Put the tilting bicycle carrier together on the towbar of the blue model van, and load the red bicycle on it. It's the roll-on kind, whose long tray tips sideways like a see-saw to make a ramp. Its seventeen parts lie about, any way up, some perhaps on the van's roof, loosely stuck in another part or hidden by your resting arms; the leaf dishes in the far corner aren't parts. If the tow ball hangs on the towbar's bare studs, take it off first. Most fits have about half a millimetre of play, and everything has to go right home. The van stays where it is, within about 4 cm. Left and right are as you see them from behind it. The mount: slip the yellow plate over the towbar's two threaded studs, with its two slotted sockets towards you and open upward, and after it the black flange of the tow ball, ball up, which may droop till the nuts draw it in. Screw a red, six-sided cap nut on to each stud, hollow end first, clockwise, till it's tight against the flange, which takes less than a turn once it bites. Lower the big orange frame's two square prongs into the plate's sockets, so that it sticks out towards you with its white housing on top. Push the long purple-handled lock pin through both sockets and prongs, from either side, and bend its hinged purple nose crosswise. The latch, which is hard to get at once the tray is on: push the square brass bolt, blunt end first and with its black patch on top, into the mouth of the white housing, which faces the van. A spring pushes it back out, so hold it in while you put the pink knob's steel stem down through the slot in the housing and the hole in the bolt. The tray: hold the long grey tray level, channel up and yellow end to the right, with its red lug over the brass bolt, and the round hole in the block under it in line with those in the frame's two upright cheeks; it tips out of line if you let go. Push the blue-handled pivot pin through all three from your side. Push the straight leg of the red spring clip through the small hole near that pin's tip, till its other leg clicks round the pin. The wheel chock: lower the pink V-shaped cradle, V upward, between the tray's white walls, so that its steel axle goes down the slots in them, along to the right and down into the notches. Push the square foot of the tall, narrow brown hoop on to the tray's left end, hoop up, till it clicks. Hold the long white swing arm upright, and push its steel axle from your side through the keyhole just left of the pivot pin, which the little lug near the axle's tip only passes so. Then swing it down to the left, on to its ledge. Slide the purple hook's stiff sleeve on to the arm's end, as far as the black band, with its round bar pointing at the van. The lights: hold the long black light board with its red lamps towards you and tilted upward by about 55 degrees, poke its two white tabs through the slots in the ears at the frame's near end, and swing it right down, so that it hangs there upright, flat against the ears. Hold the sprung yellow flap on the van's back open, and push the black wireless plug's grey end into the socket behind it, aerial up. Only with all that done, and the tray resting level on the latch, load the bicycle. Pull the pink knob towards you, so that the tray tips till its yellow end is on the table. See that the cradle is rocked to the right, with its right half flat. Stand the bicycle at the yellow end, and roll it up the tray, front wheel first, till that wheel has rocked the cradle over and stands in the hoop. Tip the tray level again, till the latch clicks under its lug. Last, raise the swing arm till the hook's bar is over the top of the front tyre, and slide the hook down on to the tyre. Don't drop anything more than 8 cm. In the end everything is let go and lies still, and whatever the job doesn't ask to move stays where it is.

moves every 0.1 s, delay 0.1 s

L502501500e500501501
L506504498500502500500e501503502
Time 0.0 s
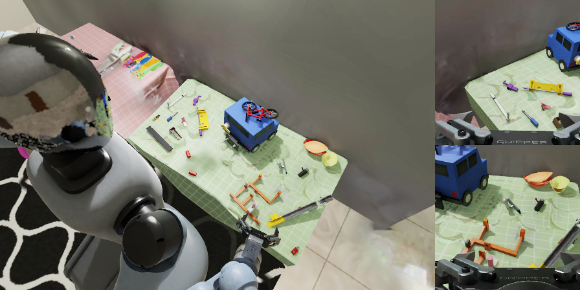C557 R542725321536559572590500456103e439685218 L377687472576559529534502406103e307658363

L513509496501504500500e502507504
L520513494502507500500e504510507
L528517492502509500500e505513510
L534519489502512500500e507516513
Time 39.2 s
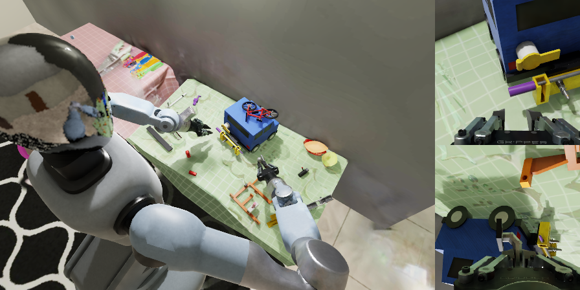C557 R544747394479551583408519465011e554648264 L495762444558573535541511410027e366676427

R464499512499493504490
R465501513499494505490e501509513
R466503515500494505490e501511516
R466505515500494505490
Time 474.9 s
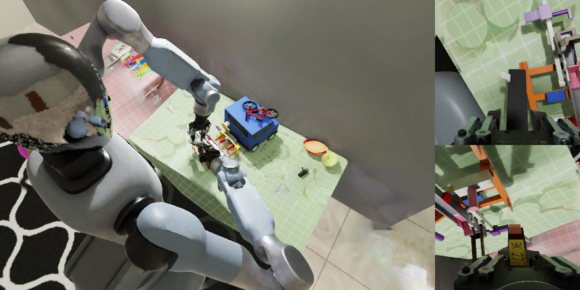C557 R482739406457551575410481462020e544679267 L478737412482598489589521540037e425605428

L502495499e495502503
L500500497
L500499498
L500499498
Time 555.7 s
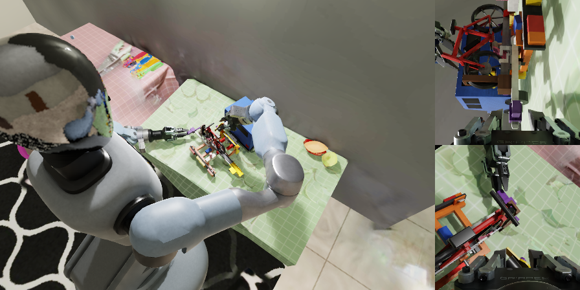C557 R503740437448577537505459591028e546658322 L466765444599505517495600498031e346687409

L506501502
L504501501
hold
hold
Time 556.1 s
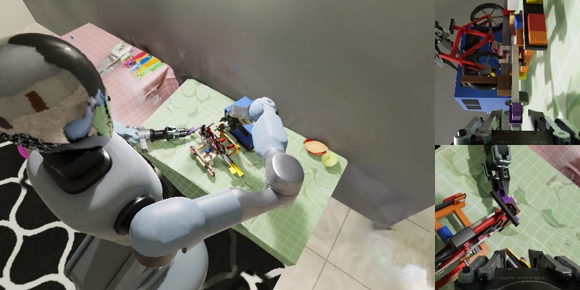C557 R503740437448577537505459591028e546658322 L467765444598505517495600498031e347687409

hold
hold
L500500501500500500468
L500500501500500500468
L500500500500500500480
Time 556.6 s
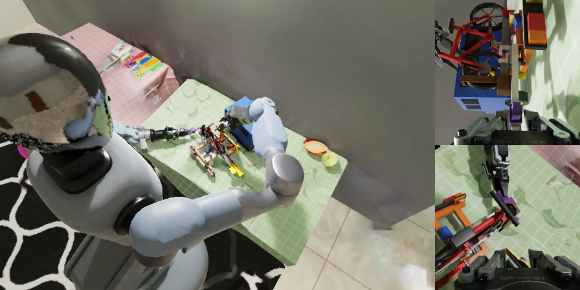C557 R503740437448577537505459591028e546658322 L467766444598505517495600498009e347687409

L500500500500500500492
L500500500500500500492
L500500500500500500492
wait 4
L500498500502500499492
L500496501505500499492
L500494501506501501492
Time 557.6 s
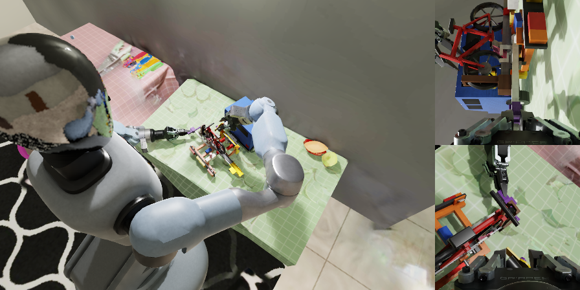C557 R503740437448577537505459591028e546658322 L468765445598504517496600501009e347687409

L500492500506501504492
L501488499508500506492
L502485498509500506492
L502483497510501507492
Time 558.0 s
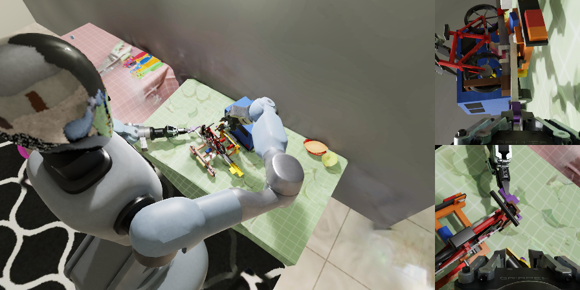C557 R503740437448577537505459591028e546658322 L468762444598510518488599512009e344682411

L503482497511501508492
L504481496511501508492
L504482495510501508492
L504482494510501508492
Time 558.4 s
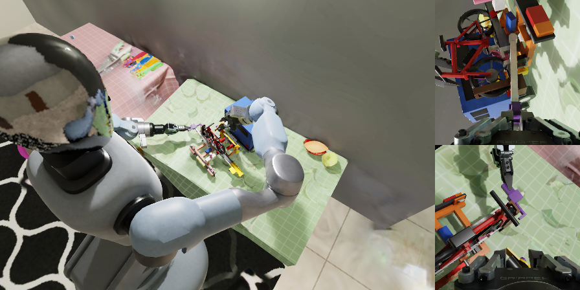C557 R503740437448577537505459591028e546658322 L469756444596520519475593527009e339673413

L505482493511500508492
L506483492511500508492
L506484492510501508492
L506484491510501508492
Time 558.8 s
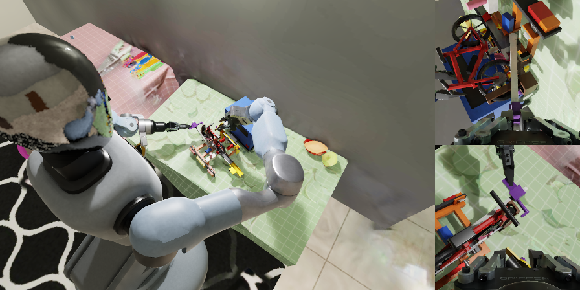C557 R503740437448577537505459591028e546658322 L471750442593529523464583542009e336666415

L507485491510501508492
L507485490510501508492
L507486489511501508492
L508487489511501508492
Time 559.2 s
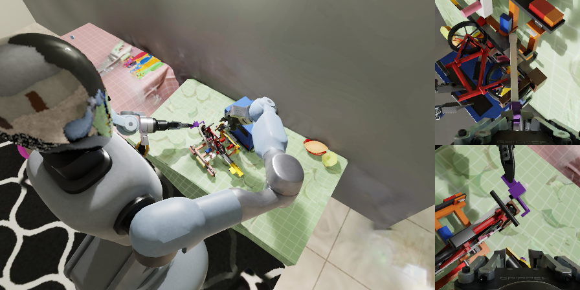C557 R503741437448577537505459591028e546658322 L473745439589537528454570554009e335661416

L508488489510501508492
L508489488509501507492
L507490488509500507492
L507492490507500506492
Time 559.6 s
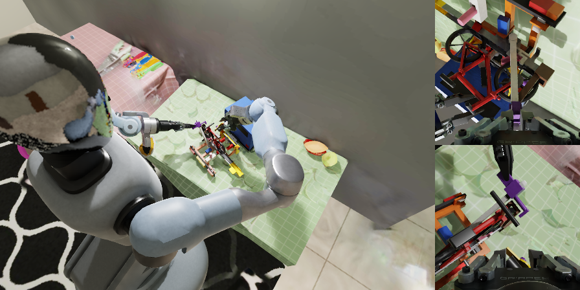C557 R503741437448577537505459591028e546658322 L476741435584543534446555564009e336661417

L507493491506501505492
L505495493505501503492
L504496494503501502492
L502498496
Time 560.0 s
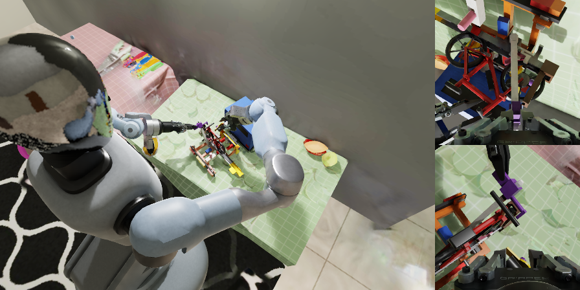C557 R503741437448577537505459591028e546658322 L478739433582545536444547568009e337662417

L502498498
hold
hold
L501502498
L502504497
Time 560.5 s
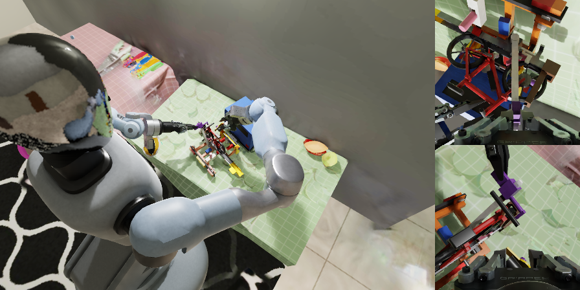C557 R503741437448577537505459591028e546658322 L479739432582545536444547568009e338662417

L501506497
L500508497
L500510496
L500511495
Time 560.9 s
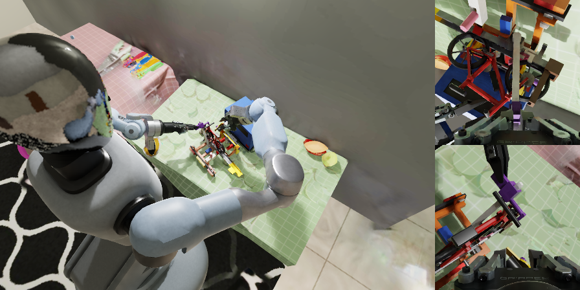C557 R503741437448577537505459591028e546658322 L480739433582543537444547569009e338664417

L500513493500501502492
L499515492
L498516491498501502492
L497516491497501502492
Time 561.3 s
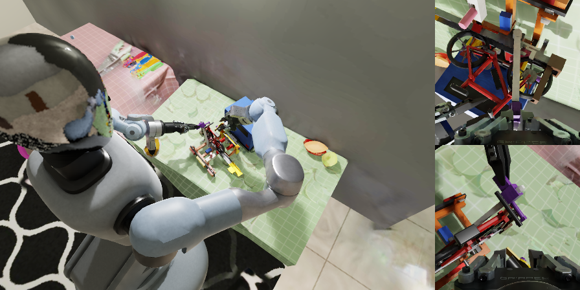C557 R503741437448577537505459591028e546658322 L481739433583542538445546570009e339665417

L497515491497501503492
L497515491498501503492
L497514491498501503492
L497507496
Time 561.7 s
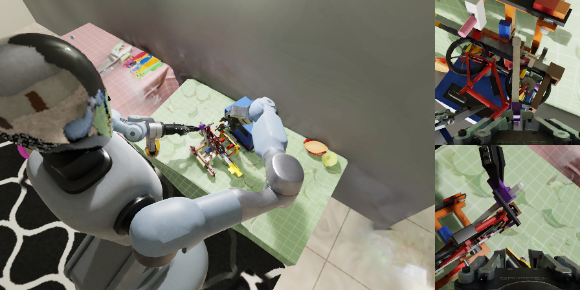C557 R503741437448577537505459591028e546658322 L480742431582544537444546569009e339665417

L498505497
L498505498
L498504498
L499503498
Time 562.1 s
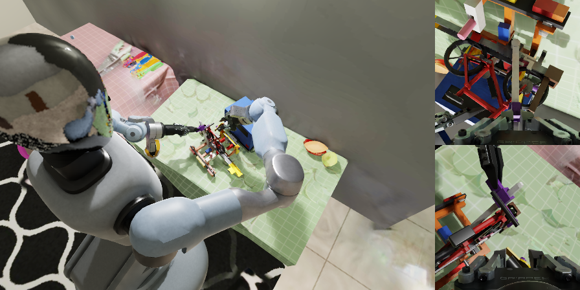C557 R503741437448577537505459591028e546658322 L480742431582544537444546569009e340666417

L499503498
L499502498
L499502498
hold
hold
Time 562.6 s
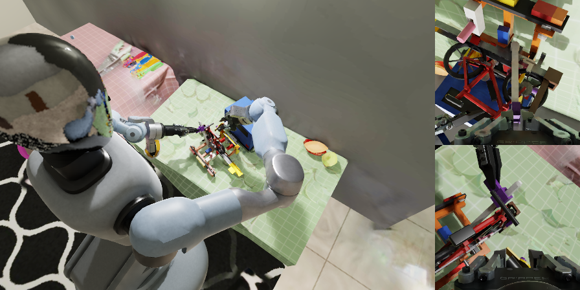C557 R503741437448577537505459591028e546658322 L480743431582545536444546569009e340666417

hold
hold
L501499501500500499514
L501499501500500499508
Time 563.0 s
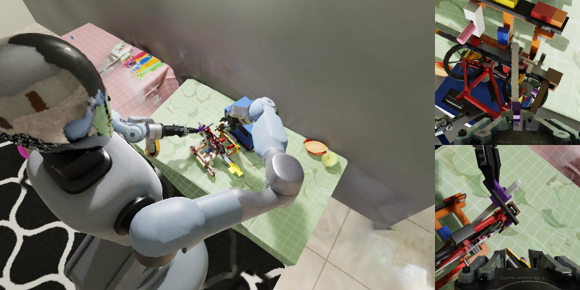C557 R503741437448577537505459591028e546658322 L480744430582545536444546569011e340666417

L501498502500499500505
L502495504
L503494503
L502496502
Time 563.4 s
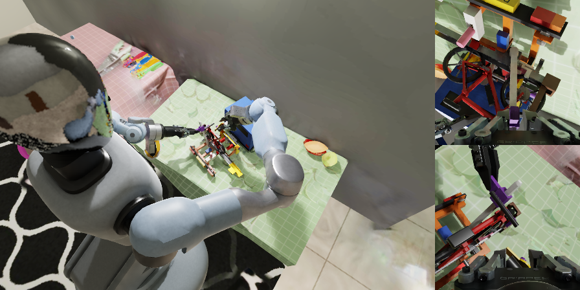C557 R503741437448577537505459591028e546658322 L479744430581546536444546569017e340666417

L501497501
L501498501
hold
hold
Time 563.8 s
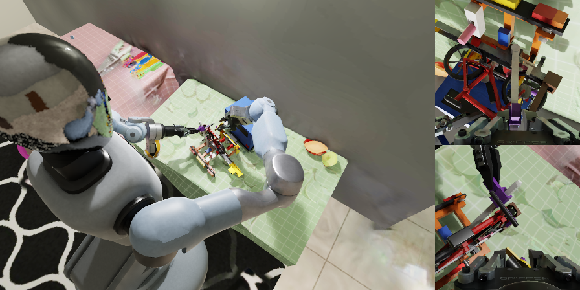C557 R503741437448577537505459591028e546658321 L480743431581545536444546569017e339665417

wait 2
R509489496 L493496498
R517477492 L487492495
R518474494 L486494494
R516475494 L487494492500501500500
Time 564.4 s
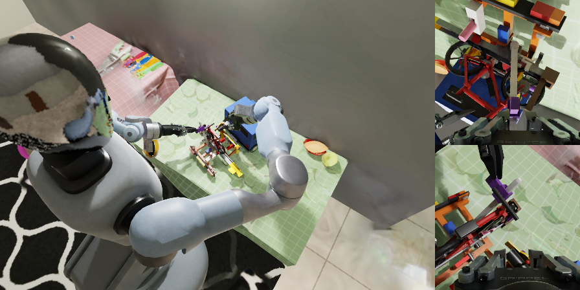C557 R510734434448577537506460591028e548654318 L476740430581545537444546569017e337661417

R519475491 L485493492
R520477493 L486494493
R523481494 L488496497500506497500
R527484491 L489496502501512494500
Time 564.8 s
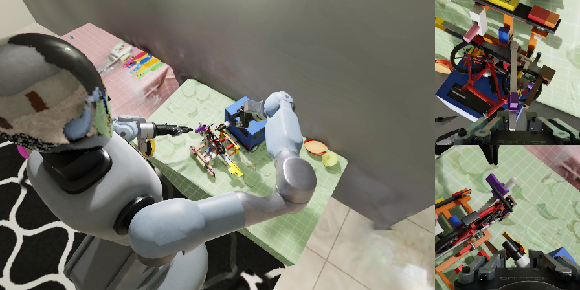C557 R516727431447577537505460591028e550651315 L473736426585542532449548571017e334656416

R526487494e503500491 L485502511501509497500
R513492499e501503495 L485504513501511496500
R500498501 L486503513501515493500
L482507522502514494500
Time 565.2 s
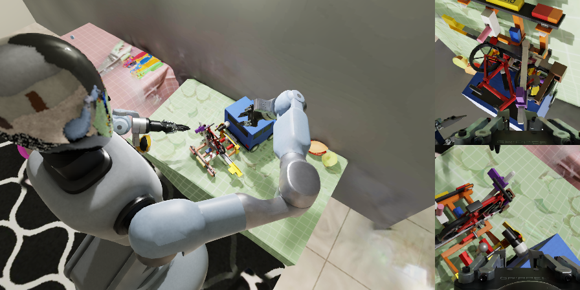C557 R524723429448577538506459591028e551651313 L468736429593533515469552580017e331650415

L483507522502514494500
L489506516502508497500
L492507515502507498500
L494504508501510496500
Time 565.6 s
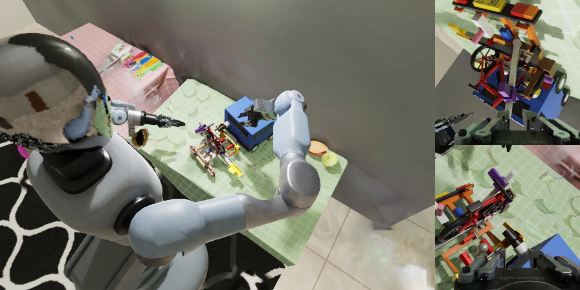C557 R523723429448577538506459591028e551651313 L464737434597525498489552584017e332652415

L491506515501508496500
L493505510501506498500
L496505508501505498500
L498504505501505497500
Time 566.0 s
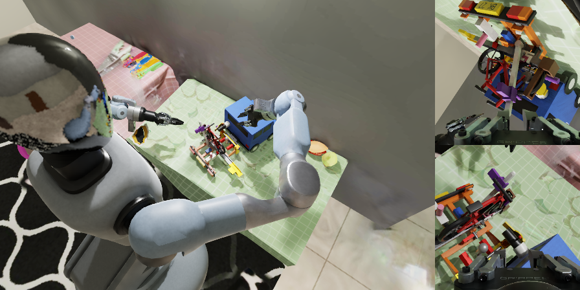C557 R523723429448577538506459591028e551651313 L462738437597520489499552585017e334656416

L497506506500505498500
L496505507500506498500
L497505508501505498500
L497505507501504499500
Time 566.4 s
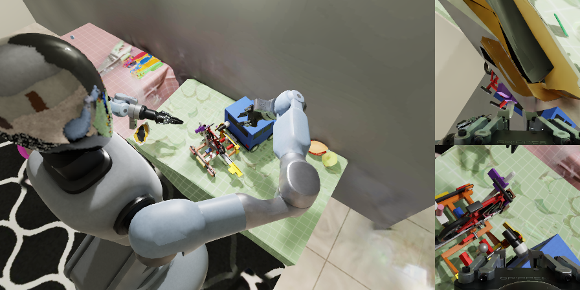C557 R523723429448577538506459591028e551651313 L461739439597517482507552585017e337660417

L498504503
L499502503
hold
hold
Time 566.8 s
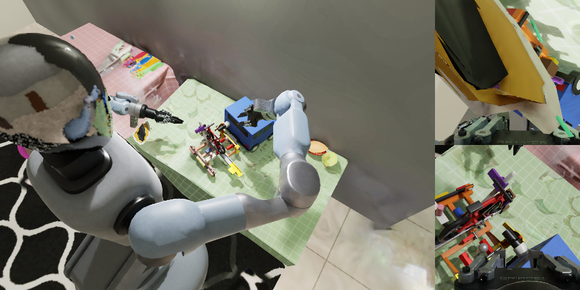C557 R523723429448577538506459591028e551651313 L461740440597516480509551585017e338662418

hold
hold
hold
hold
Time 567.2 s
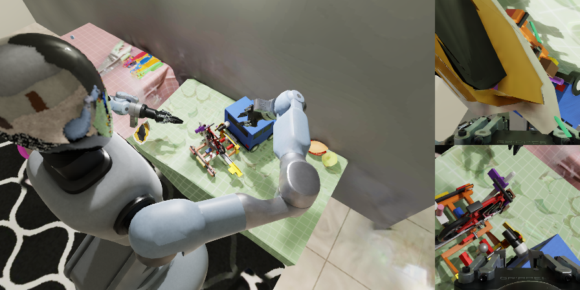C557 R523723429448577538506459591028e551651313 L461740440597517480509551585017e338662418

hold
hold
hold
hold
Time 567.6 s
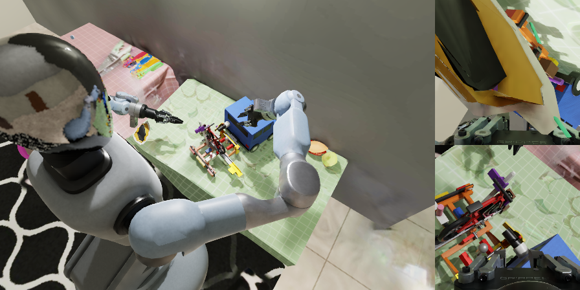C557 R523723429448577538505459591028e551651313 L461740440596517480509551585017e338662418

hold
hold
hold
hold
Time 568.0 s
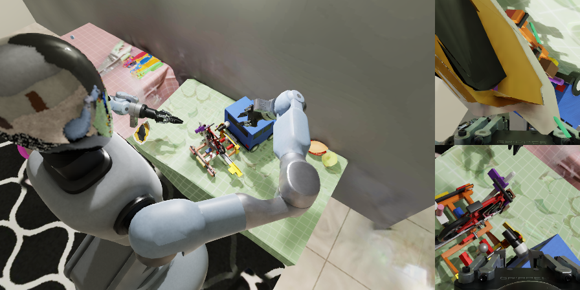C557 R523723429448577538505459591028e551651313 L461740440596517480509551585017e338662418

done
